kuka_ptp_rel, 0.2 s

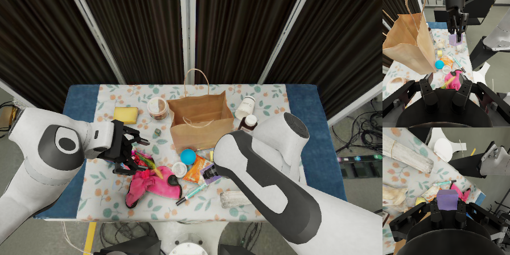R joints 30 -12 -13 -153 38 133 90, 346 -53 174, -18 46 -87, -51 71 48, 44. L joints -1 -23 7 -158 -47 125 76, 368 165 225, 6 -64 -77, -99 -10 0, 70. Camera 201 -14 879, 39 6 -92, 10 -99 -2

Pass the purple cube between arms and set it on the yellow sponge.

R: PTP_REL {A1 1.39, A2 0.24, A3 1.24, A4 0.38, A5 5.49, A6 0.69, A7 4.19}
R: GRIP(33.8)
L: PTP_REL {A1 -1.00, A2 -1.36, A3 0.82, A4 -1.45, A5 -3.25, A6 -1.49, A7 1.69}
L: GRIP(70.1)
